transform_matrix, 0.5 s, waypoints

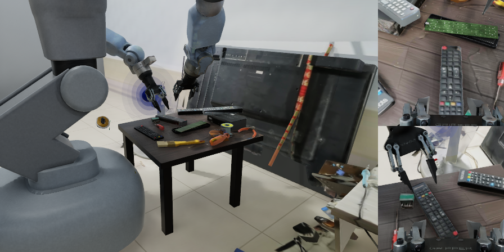R 427 14 127, 11 63 -77, 98 -17 0, 60. L 403 144 53, 23 -55 -81, -93 -37 -1, 57. Camera -199 -1060 448, 49 80 -34, 85 -52 0
right matrix: 0.135 0.985 0.111 0.427 0.754 -0.175 0.633 0.014 0.642 -0.002 -0.766 0.127; gripper: 0.060
left matrix: 0.292 -0.929 0.226 0.403 -0.751 -0.369 -0.548 0.144 0.593 -0.010 -0.806 0.053; gripper: 0.057

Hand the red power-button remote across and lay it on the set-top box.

right matrix: 0.134 0.985 0.111 0.427 0.755 -0.174 0.632 0.014 0.642 -0.001 -0.767 0.127
left matrix: 0.293 -0.930 0.222 0.406 -0.752 -0.368 -0.547 0.120 0.591 -0.006 -0.807 0.020; gripper: 0.058
